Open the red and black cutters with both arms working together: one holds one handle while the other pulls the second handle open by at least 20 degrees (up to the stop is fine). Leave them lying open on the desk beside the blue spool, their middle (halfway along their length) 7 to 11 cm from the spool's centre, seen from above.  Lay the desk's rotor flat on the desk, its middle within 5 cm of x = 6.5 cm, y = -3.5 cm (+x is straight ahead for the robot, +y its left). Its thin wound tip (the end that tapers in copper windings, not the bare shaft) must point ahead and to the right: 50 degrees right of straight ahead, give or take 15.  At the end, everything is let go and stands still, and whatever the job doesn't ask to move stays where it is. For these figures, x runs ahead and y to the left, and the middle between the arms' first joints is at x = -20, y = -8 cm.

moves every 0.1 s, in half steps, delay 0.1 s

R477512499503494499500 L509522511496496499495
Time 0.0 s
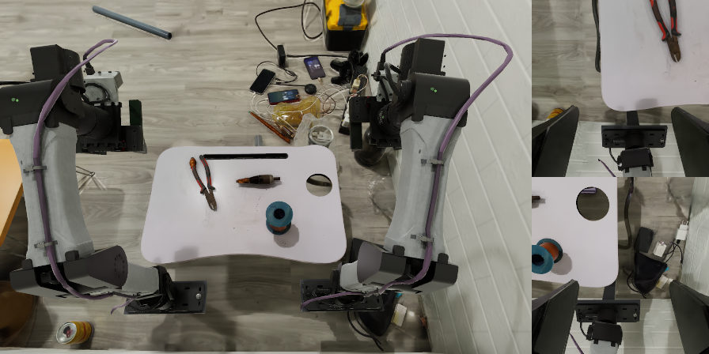C563 R556644339498589545600501502087 L419643337502589545600497501087

R452524496504488501500 L519542525490492500495
R428532492509484501489 L529564536486490500488
R421522492518484502489 L531572547486486500491
R423514496523488501493 L527574550486484500495
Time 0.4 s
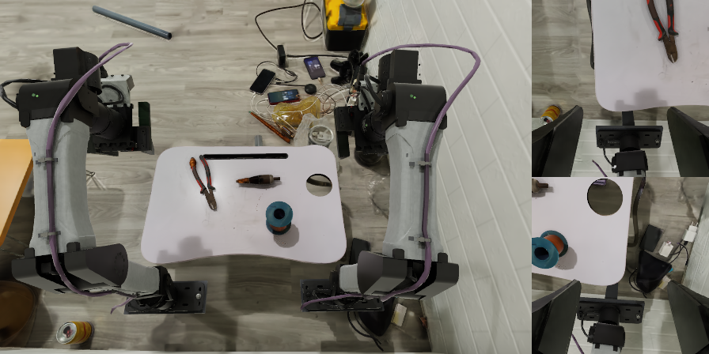C563 R549650339494591541600502510083 L422648339503591541600496502079

R427514501523490501493 L526570551487482501491
R426518506522490503493 L529570551487482501491
R428522507521492502500 L528570548487482501495
R425520507521492505493 L529574546486482500491
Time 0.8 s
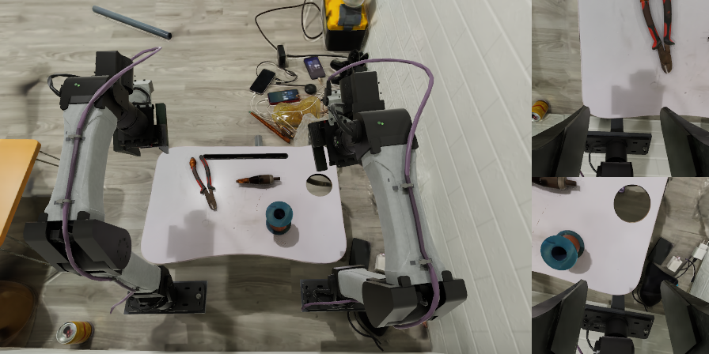C563 R534657336487588546597502523070 L428661347501595532600496509066

R425518507523492506493 L530574545484482502491
R427516508523492506495 L531574543484482502495
R427516508523492506492 L532576541483482500491
R424516509523492508493 L531574543484482499491
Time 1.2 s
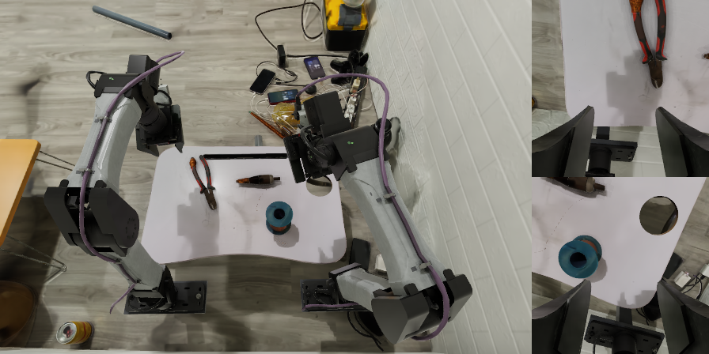C563 R521663335482586548594501534062 L433673354500597523599497516056

R424516509523492508500 L531570543486482500495
R423516511522492510493 L532564546488482499492
R420514511524492511493 L534560547488484499492
R420514511523492513495 L532560546488484499494
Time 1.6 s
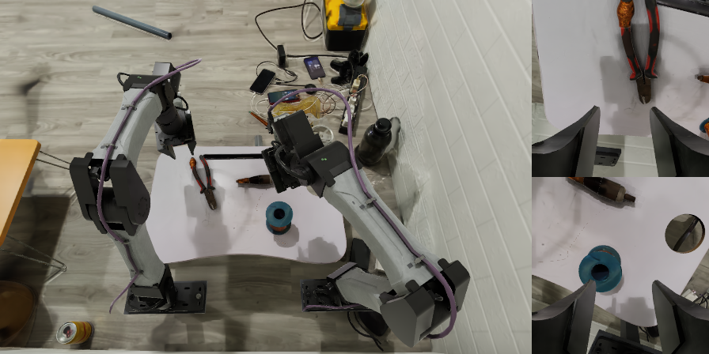C563 R508670333475583550590501543052 L438686361499599513597498524044

R418516510521490512492 L531566543485484497492
R416516513520490513493 L533570537483484496492
R415520515518490512500 L535572533483484496495
R413528514517490511493 L530564520485486494500
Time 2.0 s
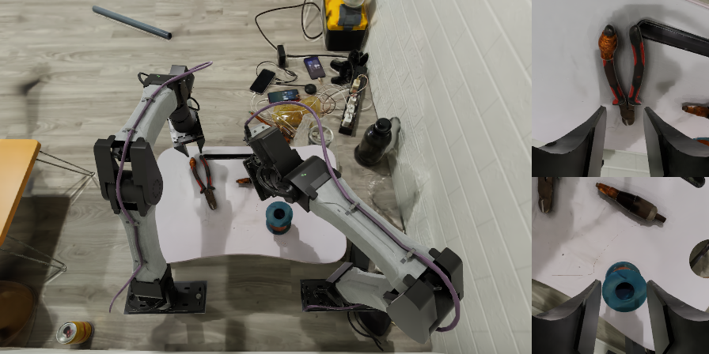C563 R496675332467578553585501552043 L442698369499600507595499531034

R412530513515490513493 L525556510485488494500
R412528513515490513495 L519548501487490494500
R412524513515490513492 L517530500490494493500
R416520513515490513493 L514516497494496494500
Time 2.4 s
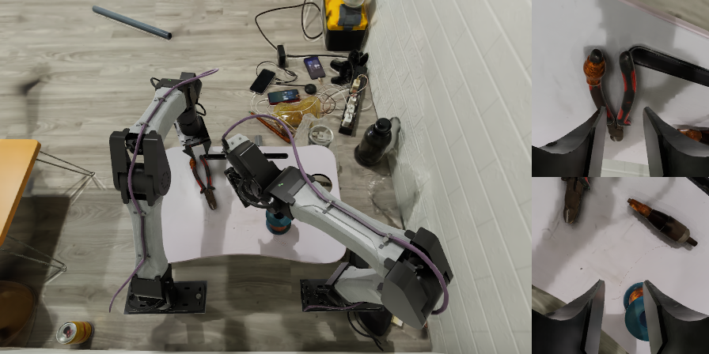C563 R484681331461576552580500559037 L443706371499600502593500536034

R426516510514492515500 L513508495493498496500
R437512511513494513500 L512504493493498496500
R453506512512496511500 L511504491493500496500
R461502512510498509495 L511504491493500496500
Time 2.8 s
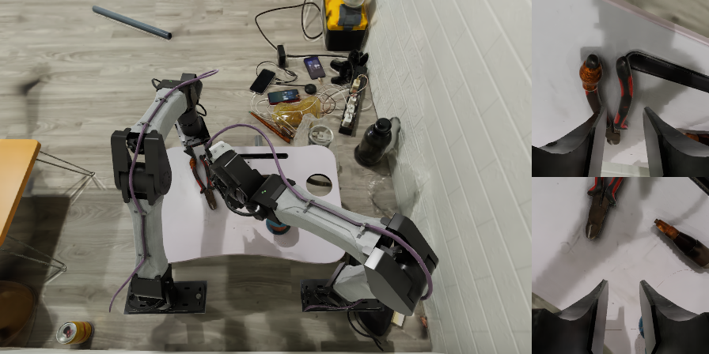C563 R473686331454572552575501566030 L444708372500600502593499538034

R467504509509498508495 L508504491492500497500
R468506508508498506500 L506504492494500498500
R472508505507498504500 L505500489494500498500
R472506505507498504500 L503498485493500500500
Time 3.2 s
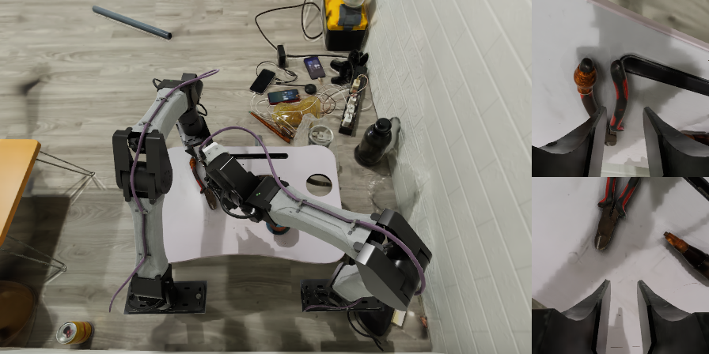C563 R468687331451569552574502568025 L445709372502600501592498538034

R475504505507498504500 L502498487
R475506505507498504500 L501498491
R479506505505498503500 L498500496
R485504504 L498500499
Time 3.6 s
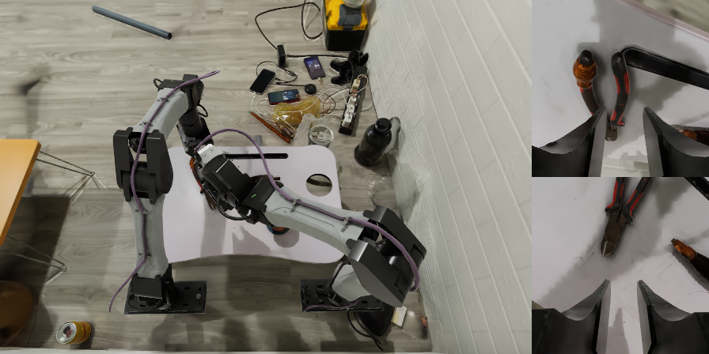C563 R465688331449568552572502569025 L445708371502600499592499538034

R489502505
R491500503
R491500503
R491500503
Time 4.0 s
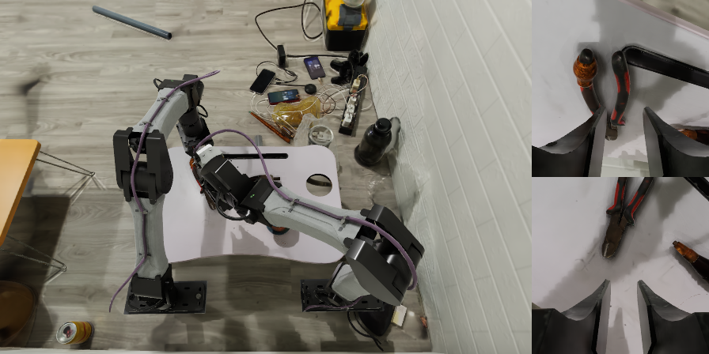C563 R465688331448568552572502569025 L445708370502600498592499538034

R493502503
hold
hold
hold
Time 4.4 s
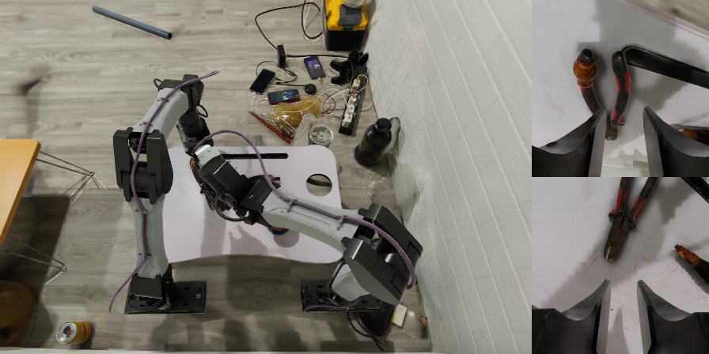C563 R464688332448567553572502569025 L445708370502600498592499538034

hold
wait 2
L501508496
L503516488
L506528485
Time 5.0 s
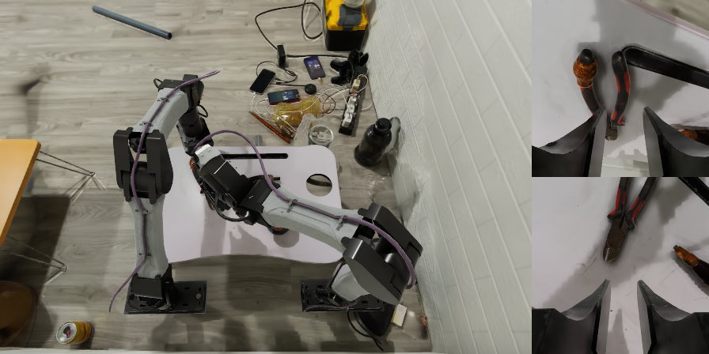C563 R464688332448567553572502569025 L445709370502600498592499538034

L506534485504500501500
L507520497510502500500
L506512509513502499500
L505502518516500498500
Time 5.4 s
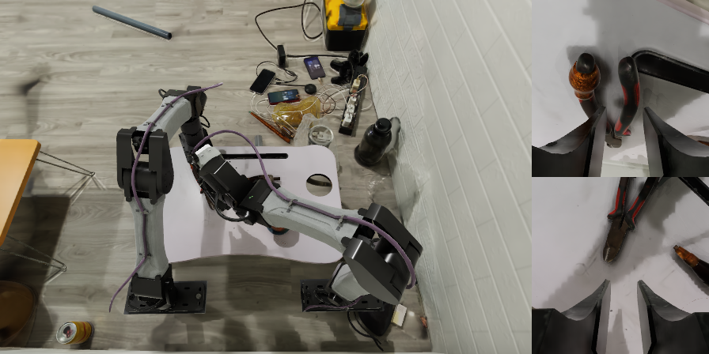C563 R464688332448567553572502569025 L446716366501600493592502538034

L505502518514500500500
L504500512513500499500
L502502511510500500500
L502504508510502500500
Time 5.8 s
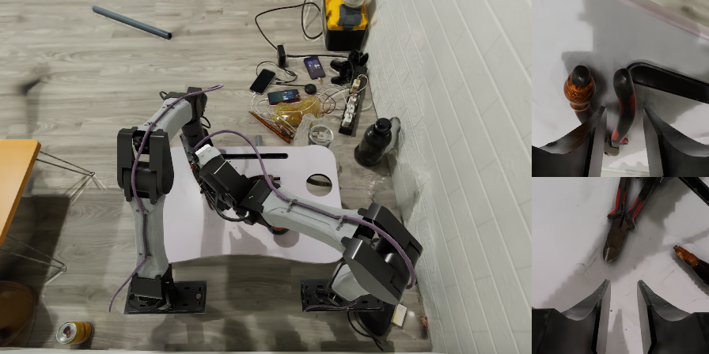C563 R464688332448567553572502569025 L446717367501600495592501538034

L502508508510500500500
L501508506507502500500
L502506504507502500500
L502506504507500500500
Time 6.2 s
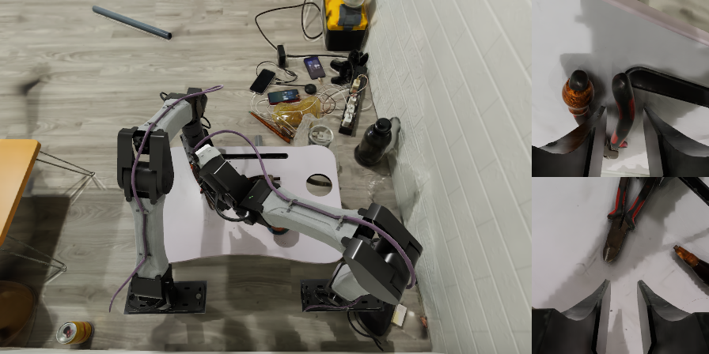C563 R464688332448567553572502569025 L446718367501600496592500538034

L501506506507500500500
L501506506507502500500
L502506504507502500500
L502506504507500500500
L501506506507500500500
L502506504
L502506504
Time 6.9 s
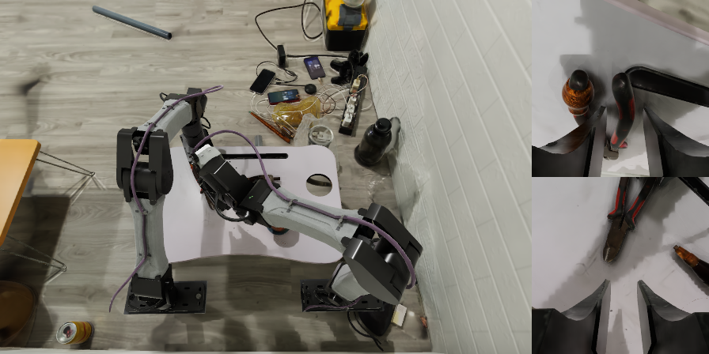C563 R464688332448567553572502569025 L446718367502600497592500538034

L502506504
L501506506
L502506504
L502502504504500501467
L502498504504502501467
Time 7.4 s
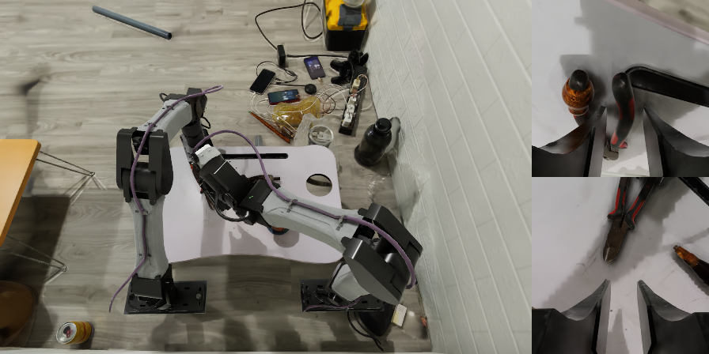C563 R464688332448567553572501569025 L446718367502600497592500538034

R488514514 L499486502503502502484
R475530526 L497476501503500502487
R462546542 L505472489503494502487
R451544554506500506500 L515468478503490502487
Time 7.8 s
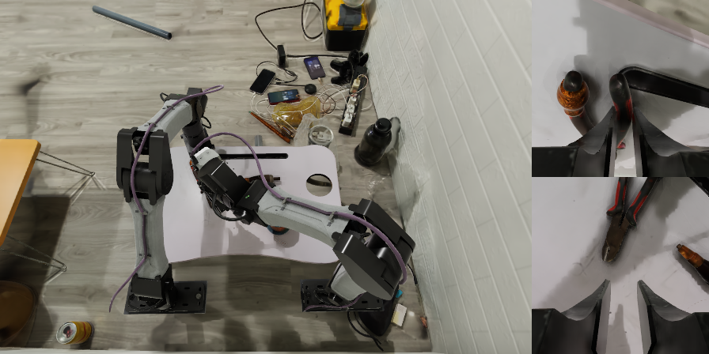C563 R463694332450570552572500569025 L447718368503600498592498538014

R446524558509500511500 L519464472503486502490
R446514558510500517500 L529464461503482502490
R450504556512500518500 L530466462506478502490
R456490547511500519500 L523464472507480500490
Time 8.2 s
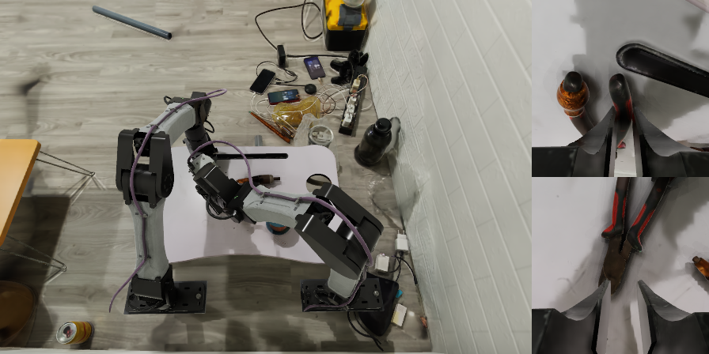C563 R460706336453573550572498570025 L449718364502600496590500543014

R463476537509500518500 L522466478509480501490
R469466532508500517500 L520470485512482501490
R474466528507500514500 L520470485512482501490
R478468526505502513500 L519470486512486501490
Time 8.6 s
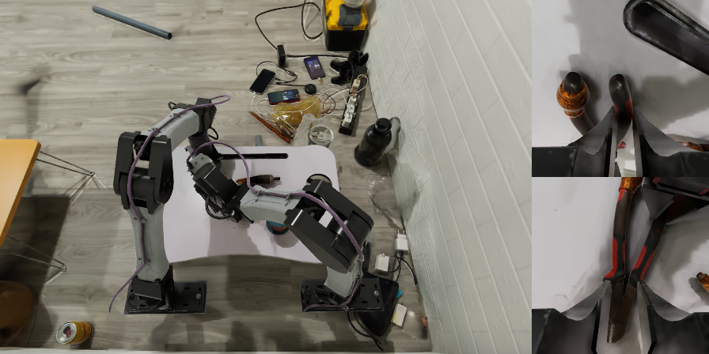C563 R457709338452570552572498569025 L453718358502600495586501551014

R479470524505502511500 L512476496510490500490
R480470523505500511500 L506482502510494500490
R482474519503500509500 L502486504510496500490
R488484514503500507500 L501490506510498500490
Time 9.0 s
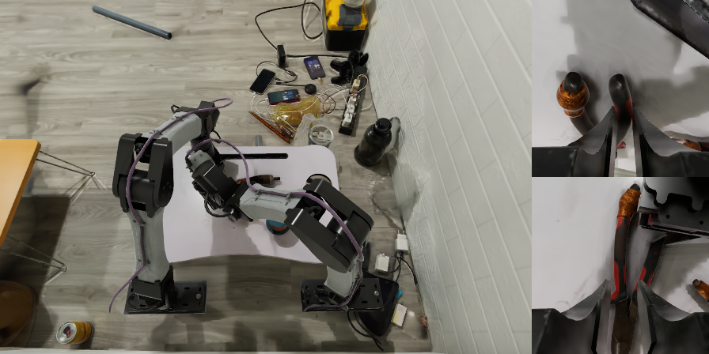C563 R456707341450568554572499569025 L456718355502600495583501556014

R494492506 L501492506509498501490
R496498499 L501496506509498501490
L501498506509498501490
L501498506507498500490
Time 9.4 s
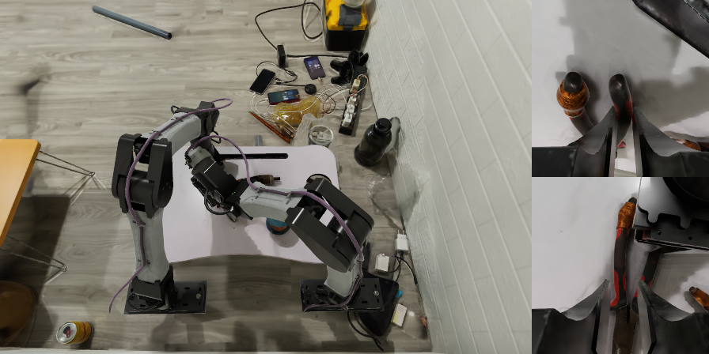C563 R455705342448566554572500569025 L456718355502600496583500556014

L501498506507500500490
L501498506507500500490
L501498506507500500490
L501498506507500500490
L501498506507500500490
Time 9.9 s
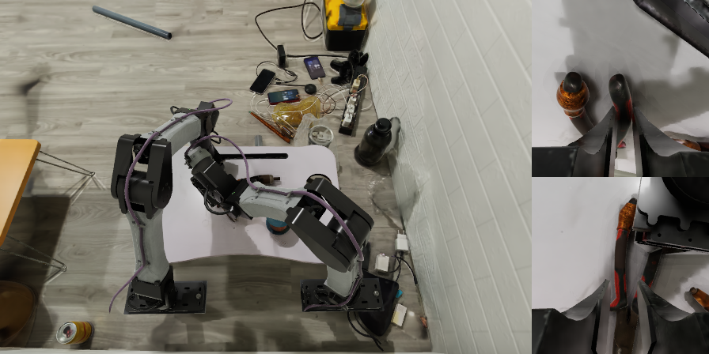C563 R454705342448566554572500569025 L456718355502600497582500557014

L501498506506500502490
L501498506
R492508504500498500500 L501498506
R483516510499496502500 L499498504
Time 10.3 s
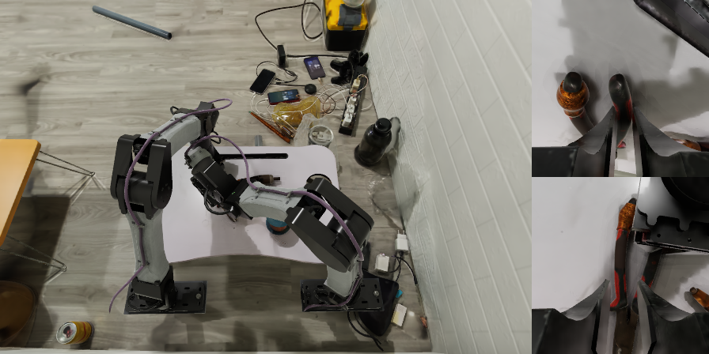C563 R454705342448566554572500569025 L456718355502600497582500557014

R479526513 L499498504
R481528511499496502500 L499498504
R489516509 L499498504
R493512507 L499498504
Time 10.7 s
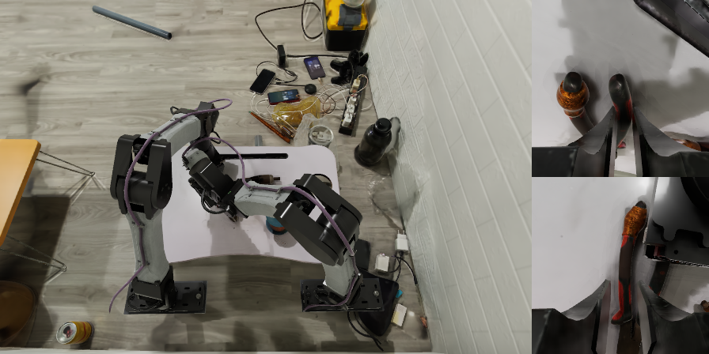C563 R452709343448567552571500570025 L456718355502600497582500557014

R496508507 L499498504
R498512506 L499498504
R502514504 L499498504
R503518502 L499498504
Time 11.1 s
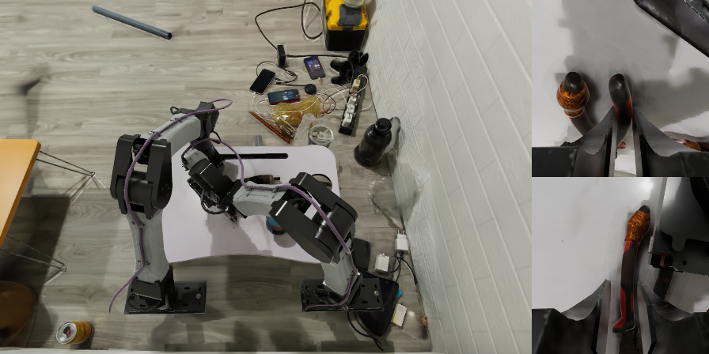C563 R450711344447566552571501571025 L456718355502600497582500557014

R507522500 L501498503
R508526498 L501498503
R511524498 L499498504
R512520496 L501498506
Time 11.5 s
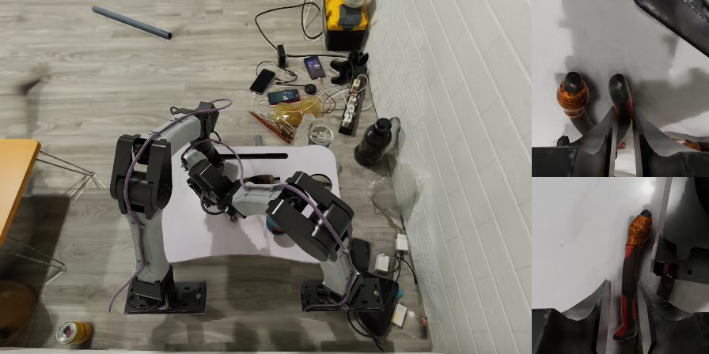C563 R449712344446565553571501571025 L456718355502600498582500557014

R515518496 L501498506
R516518494 L501498506
R516518494 L499498504
R516520494 L501498503
R516520494496500495500
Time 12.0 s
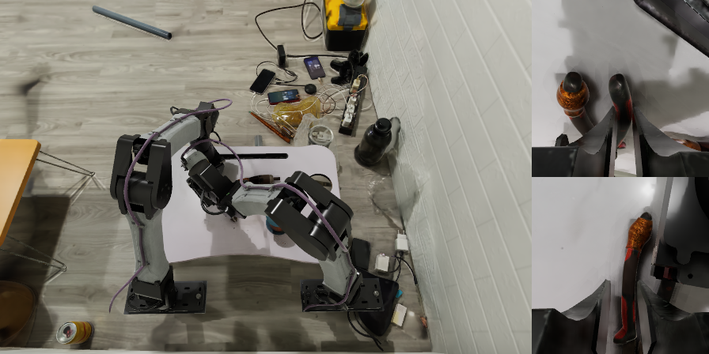C563 R449713345445565553571501571025 L456718355502600498582499557014

R513516495
R508510496
R505506496
R503504495
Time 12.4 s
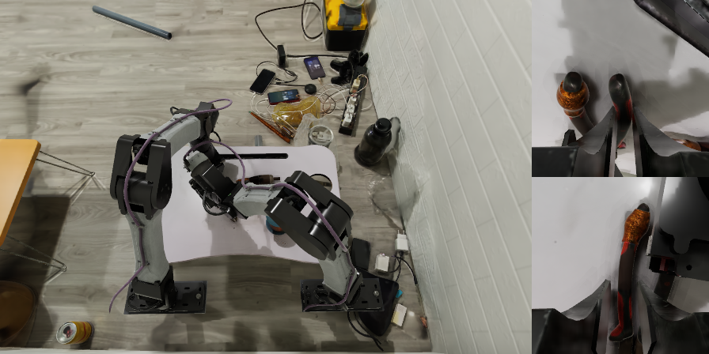C563 R450714344446566553571501571025 L456718355502600498582499557014

R502502497
hold
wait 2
R501500498498500499475
R501500498498500499475
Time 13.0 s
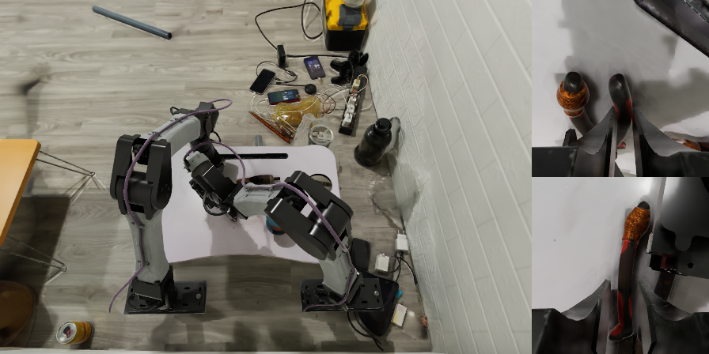C563 R451715344446566552571501571019 L456718355502600498582499557014

R496500492498490499488
R492500487500482500488
R487500479498470499488 L501498503
R484500474498462499490 L499498504
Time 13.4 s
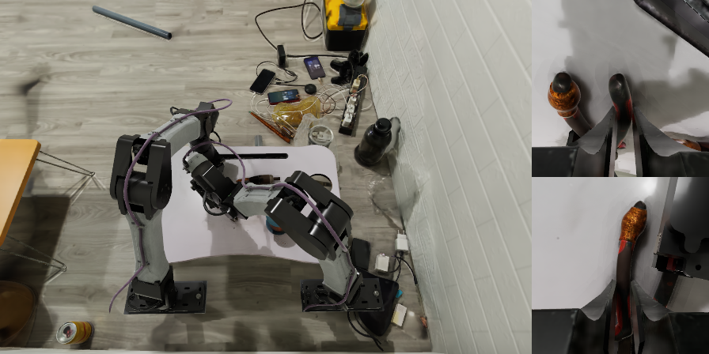C563 R450715343444566550567501574013 L456718355502600498582499557014

R484500470497456501490 L499498504
R485500468497456501490 L499498504
R487500472499464502490
R489500471497468501490
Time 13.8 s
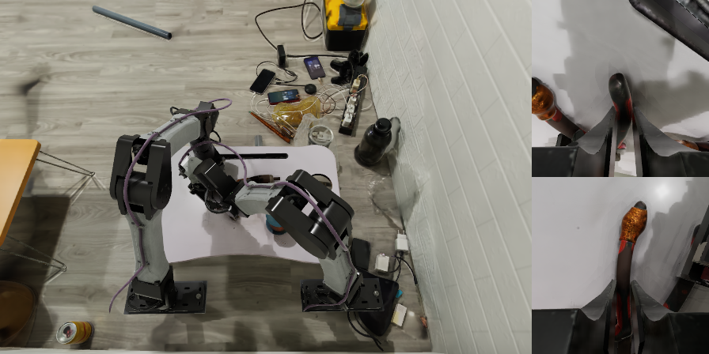C563 R448715341437567539553500585013 L456718356502600499582499557014

R489500471497468501490
R488500468497466501490
R490500472497472501490
R492500473497474501490
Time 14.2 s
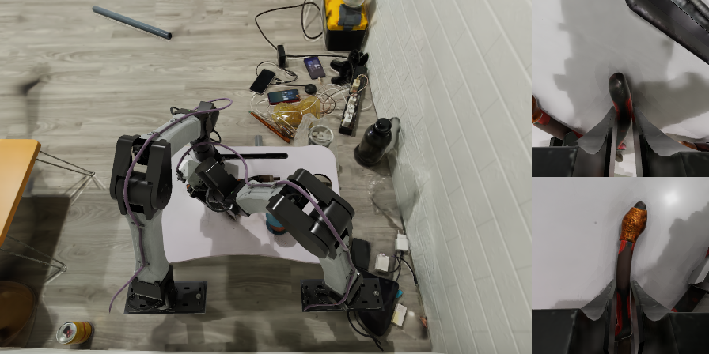C563 R447715338432566531542500591013 L456718356502600500582498557014

R493500471497472501490
R493500474496478499490
R495500479496484499490
R497500483496490499490
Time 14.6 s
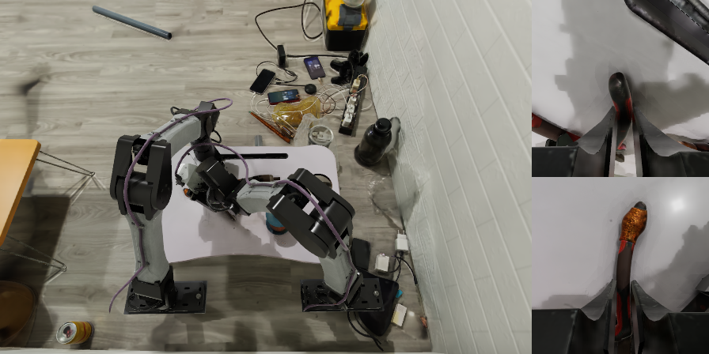C563 R446715336429566525533500594013 L456718356502600500582499557014

R497500486496492499490
R497500486496494499490
R497500486496494499490
R499500487496494499490
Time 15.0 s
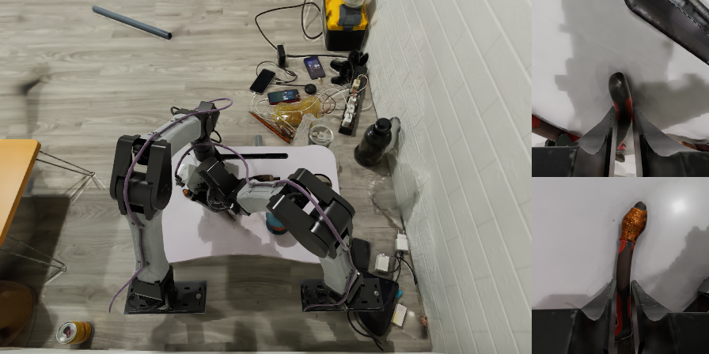C563 R446715336429566524531500595013 L456718356501600500582499557014

R500500490
R500500493
R502500494
R502500497
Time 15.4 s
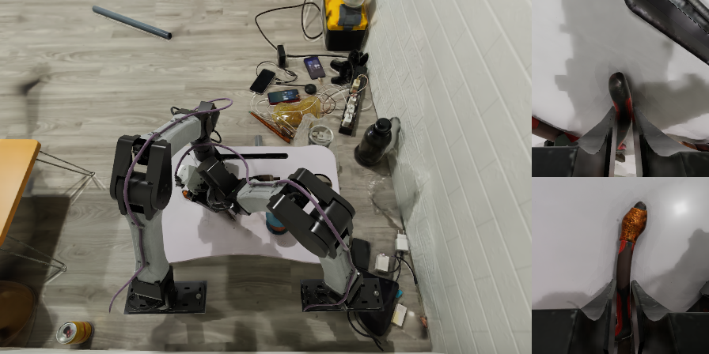C563 R446715335428566522529500596013 L456718356501600500582499557014

hold
hold
hold
hold
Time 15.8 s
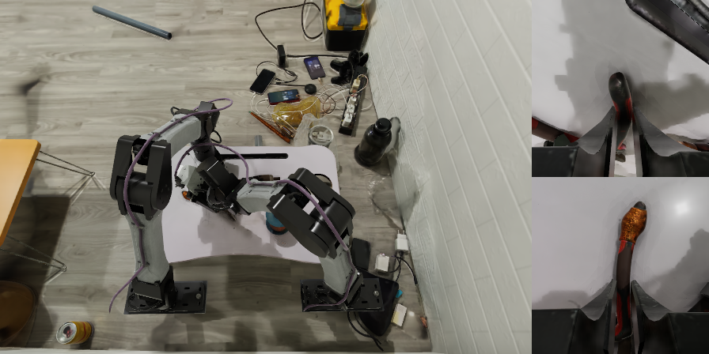C563 R446715335428566521528501596013 L456718356501600500582499557014

hold
R500496500498504499532
R500492500500502500532
R498466503502502501525
R492434512507502504500
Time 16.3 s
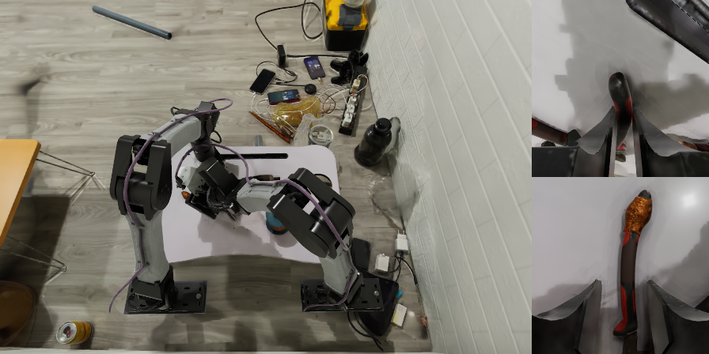C563 R447716333430569518529504596043 L456718356501600500582499557014

R511412512508506503500
R524390514513508506500
R529384517516510508500
R542394524515516506509 L502486494
